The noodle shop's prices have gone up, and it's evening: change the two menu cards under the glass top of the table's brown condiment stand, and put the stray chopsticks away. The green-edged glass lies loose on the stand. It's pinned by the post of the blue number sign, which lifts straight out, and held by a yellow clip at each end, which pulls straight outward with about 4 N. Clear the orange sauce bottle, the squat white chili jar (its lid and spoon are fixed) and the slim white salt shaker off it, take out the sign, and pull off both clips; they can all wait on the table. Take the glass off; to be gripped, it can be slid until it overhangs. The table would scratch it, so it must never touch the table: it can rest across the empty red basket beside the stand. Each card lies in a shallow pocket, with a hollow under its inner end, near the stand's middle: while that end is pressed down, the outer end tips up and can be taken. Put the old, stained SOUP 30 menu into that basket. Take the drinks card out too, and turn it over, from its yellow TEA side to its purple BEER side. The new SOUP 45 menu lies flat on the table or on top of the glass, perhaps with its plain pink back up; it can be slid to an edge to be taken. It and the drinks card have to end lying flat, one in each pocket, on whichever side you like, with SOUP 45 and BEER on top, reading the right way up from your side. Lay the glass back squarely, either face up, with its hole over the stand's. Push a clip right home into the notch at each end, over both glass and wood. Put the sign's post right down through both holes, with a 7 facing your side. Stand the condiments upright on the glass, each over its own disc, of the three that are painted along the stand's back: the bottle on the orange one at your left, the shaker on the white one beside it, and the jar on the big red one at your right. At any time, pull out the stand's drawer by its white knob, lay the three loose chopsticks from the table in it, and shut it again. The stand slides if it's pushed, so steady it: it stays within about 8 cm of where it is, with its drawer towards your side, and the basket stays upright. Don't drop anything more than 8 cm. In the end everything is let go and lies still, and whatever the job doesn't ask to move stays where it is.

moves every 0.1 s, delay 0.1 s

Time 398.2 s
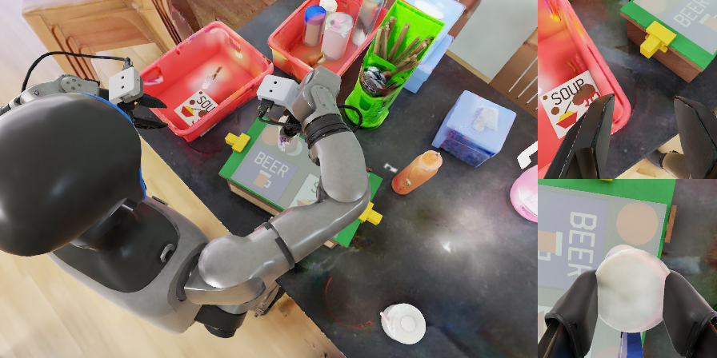C570 R508661336469595510541504591035e524612288 L447654341578561511516498401039e382626306

R501486509505502502490
R500487508505502502490
R500487508505502502490
R505489509506503502490
R509492509507503503490
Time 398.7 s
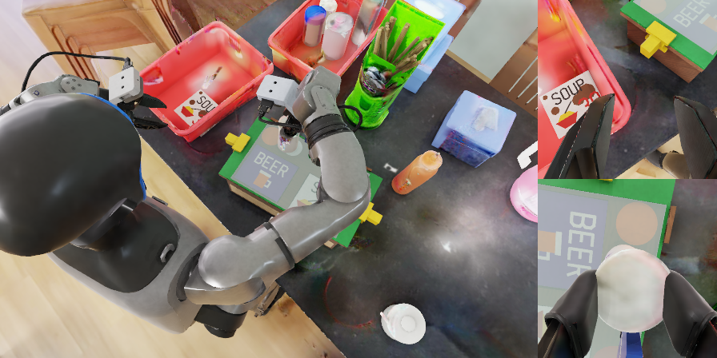C570 R508661337469595510540503591035e525613287 L447654341578561511516498401039e382626306

R508495509507502503490
R506495509507502502490
R504492509506502502490
R503492509505502502490
R502493508505502502490
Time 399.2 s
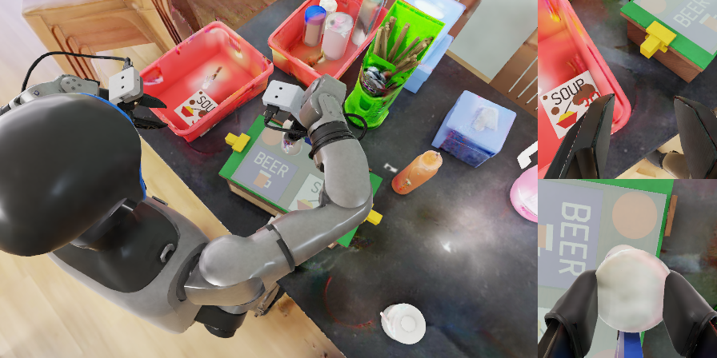C570 R510664336468594512540502592035e526614286 L447654341578561511516498401039e382626306

R502493508504502501490
R501496507504502501490
R501498507503502501490
R501499507503502501490
R501499507503502501490
R501499506503502501490
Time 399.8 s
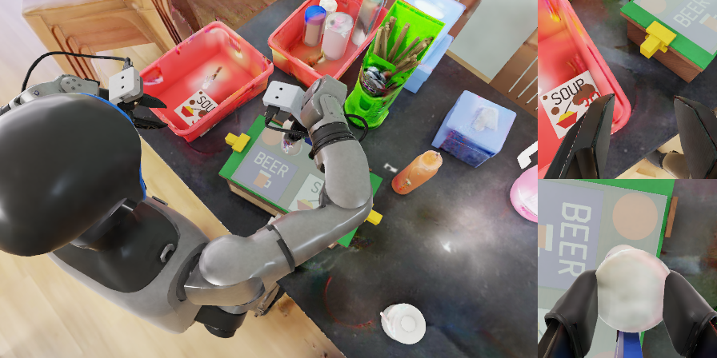C570 R510664336467594512540502592035e526615286 L447654341578561511516498401039e382626306

R501499506503502500490
R501499506503502500490
R501499507503502500490
R501499507503503501490
R502499506503503501490
R501499506503502501490
R501499506503502501490
R501499506503503501490
R501499506503502501490
R502499506503503501490
R502499507503503501490
R501499506503503501490
R501499506503503501490
R500499505502502501490
R501499504502501501490
R501499504502502500523
R500499504502501501523
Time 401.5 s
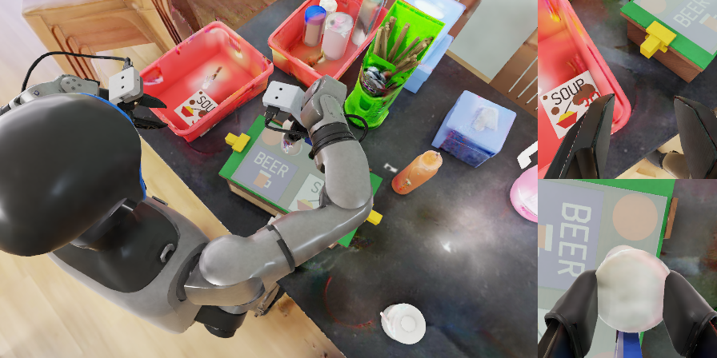C570 R510665336467594512539501592038e526615286 L447654341578561511516498401039e382626306

R501495504502502501517
R502490508504502501500
R502489508504502501500
R502489508504503501500
R502489508504503501500
R504474508504503501500
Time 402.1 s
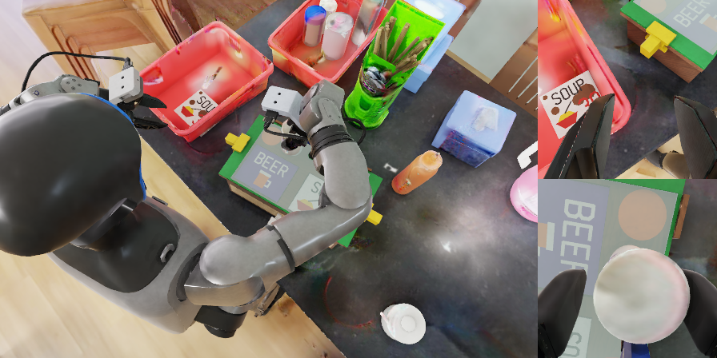C570 R510667335467594510538503592057e526615286 L447654341578561511516498401040e382626306

R506459507504503501500
R506447510503506500500
R505444512503510499500
R504452516503517498500
R504462518502522496500
